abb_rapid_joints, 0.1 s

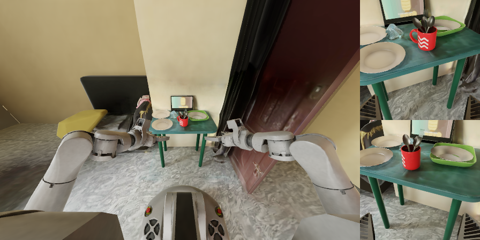R joints -80 -31 17 -147 53 -77 -5, 383 -193 155, 77 33 -54, 39 -92 0, 119. L joints 77 30 -12 -148 -70 79 28, 374 158 160, 78 -30 -55, -37 -93 0, 119. Base. Camera -121 23 575, 86 1 -52, 1 -100 0
T_ROB_R: MoveAbsJ [-79.7,-31.3,17.2,-146.6,52.7,-77.1,-5.0], vmax, fine, tool0;
T_ROB_R: g_MoveTo 119.2;
T_ROB_L: MoveAbsJ [76.6,30.2,-12.1,-148.4,-70.3,78.9,28.0], vmax, fine, tool0;
T_ROB_L: g_MoveTo 119.1;
Set_base [0.0,0.0,0.0];

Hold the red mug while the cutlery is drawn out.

Set_base [10.3,-0.5,-0.1];
